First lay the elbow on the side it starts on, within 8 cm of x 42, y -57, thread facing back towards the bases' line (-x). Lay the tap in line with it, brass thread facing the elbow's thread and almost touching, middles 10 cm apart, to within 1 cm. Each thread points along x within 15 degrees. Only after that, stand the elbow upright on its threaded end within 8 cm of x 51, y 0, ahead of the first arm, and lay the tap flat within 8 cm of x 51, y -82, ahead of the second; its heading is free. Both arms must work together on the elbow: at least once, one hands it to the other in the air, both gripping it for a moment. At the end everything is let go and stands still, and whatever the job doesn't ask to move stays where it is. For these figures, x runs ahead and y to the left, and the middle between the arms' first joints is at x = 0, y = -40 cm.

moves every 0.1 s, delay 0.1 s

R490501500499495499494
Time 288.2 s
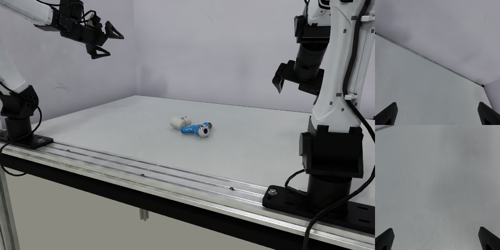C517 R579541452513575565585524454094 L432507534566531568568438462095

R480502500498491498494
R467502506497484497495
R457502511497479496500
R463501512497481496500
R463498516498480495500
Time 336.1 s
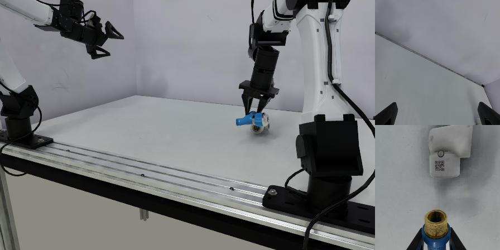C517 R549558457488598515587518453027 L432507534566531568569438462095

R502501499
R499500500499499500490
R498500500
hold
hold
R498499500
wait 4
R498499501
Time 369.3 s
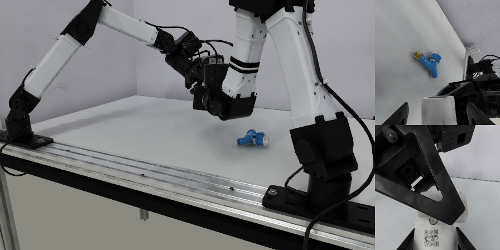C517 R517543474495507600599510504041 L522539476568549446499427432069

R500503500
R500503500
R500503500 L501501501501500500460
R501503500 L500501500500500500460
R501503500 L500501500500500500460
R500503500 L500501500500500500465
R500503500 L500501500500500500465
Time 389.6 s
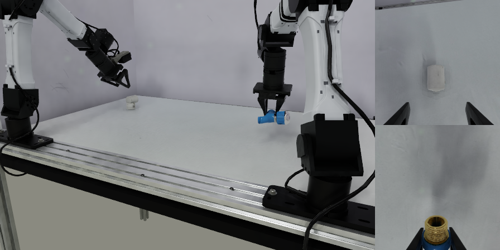C517 R564557461509598518591499459027 L434547548540574554580500440066

R501504499 L500485503
R501504498 L500490503
R501504499 L499497502
R501504498 L499503500
R501504498 L499504499
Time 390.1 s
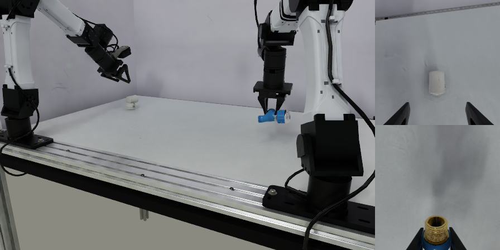C517 R564557461509598518591499459027 L434542549541571557580501440066

R501504498 L499504500
R501504498 L499503500
R501504499 L499503500
R501504498 L500503500
R500504499 L500503500
R500504499 L500503500
R500504499 L499503500
R513504504 L499503500
R526503509 L499503500
R539504513 L499503500
R547504518499501501490 L499503500
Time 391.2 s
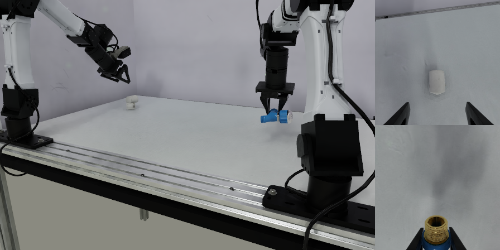C517 R570557461510598518591498459027 L434542549541571557580501440066

R547507520 L500503500
R530511514497499502490 L500503500
R527513512496498503490 L500503500
R527513512496498503490 L500503500
R534513517497498503490 L500503500
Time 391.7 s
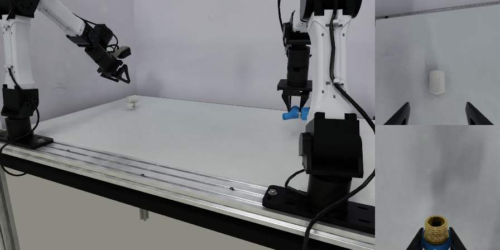C517 R585556467512598518590497457027 L434542549541571557580502440066

R530513513498499503490 L500503500
R531517511497499503490 L500503500
R530519511497499504490 L500503500
R535520517498499504490 L500502500
R528519512499499504490 L500502500
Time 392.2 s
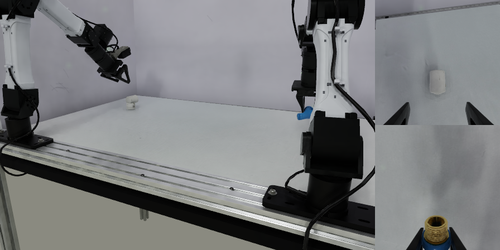C517 R599558472513597518590497456027 L434542549541571557580502440066

R528524509498499504490 L500502500
R527527509498499504490 L500502500
R521524513499498503490 L500502500
R520528513500499503490 L500502500
R519529511501499503490 L500502500
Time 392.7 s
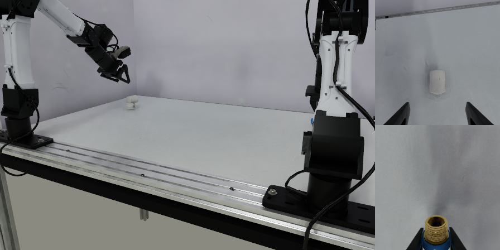C517 R611565475513598517589496455027 L434542549541571557580502441066

R516527513502499502490 L500502500
R516527515503500502490
R512524513503500502490
R508522511503500502490
R503517508501500502490
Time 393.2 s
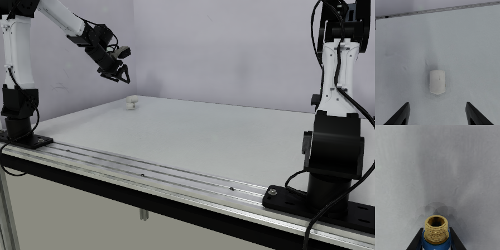C517 R615571476513598517589496454027 L434542549541571557580502441066

R500513504
R499514502
R499514502
R499514502
R499514502
R498514502499500502529
R498514501499500502529
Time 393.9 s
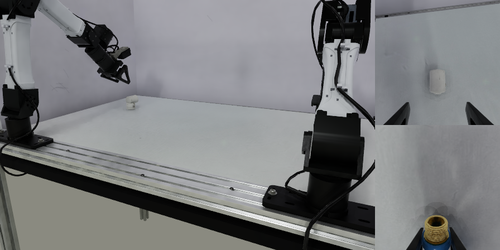C517 R615571477513597518589496454028 L434543549541572557580501441066

R498514501499500502527
R498514501
R498514501
R498514500498500503500
R498514500498500503500
R498505500
R497495499499500502500
R496480498
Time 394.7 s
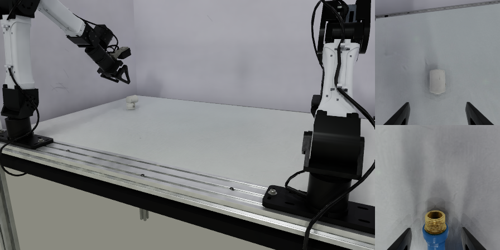C517 R615570477513597518589496454055 L434543549541572557580501441066

R495466497500500502500
R494451496
R493442494
R492442492
R492446492
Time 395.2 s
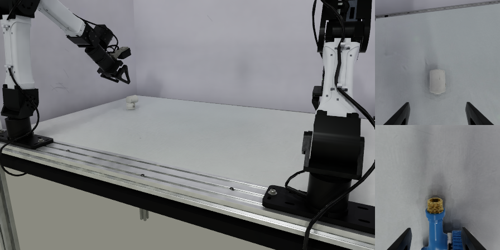C517 R615559476513598517589496454055 L434543549541572557580501441066

R493465493
R494484494
R494497495498500503500
R496502496498500503500
R496502497
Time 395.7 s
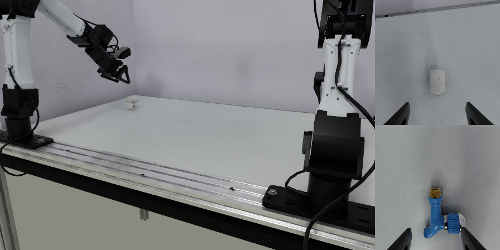C517 R614552474513598518589496454055 L434543549541572557580501441066

R496501498
R497501499
R497501499
R497501499
R497501499
R497501499
R497501499
R497501499
R497501499
R497501499
R497501499
R497501499
R497501500
R497501500
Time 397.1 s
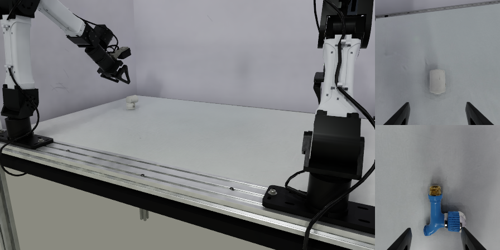C517 R614552474513598517589496455055 L434543549541572557580501441066

R498501500
R498501500
R498501500
R497501500
R497501500
R498501500
R498501500
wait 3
